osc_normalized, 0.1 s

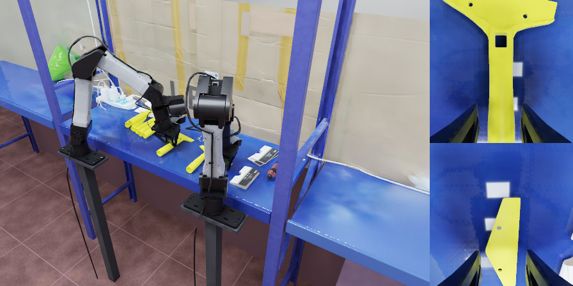R 203 -227 20, 4 -1 -100, -1 -100 1, 42. L 223 33 29, 25 -1 -97, 0 -100 1, 41. Camera -661 -705 749, 73 43 -54, 51 -86 0

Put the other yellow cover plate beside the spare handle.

[0.023, 0.017, 0.120, 0.004, -0.009, -0.023, 0.13, 0.001, 0.004, 0.126, 0.002, -0.012, 0.000, 0.15]
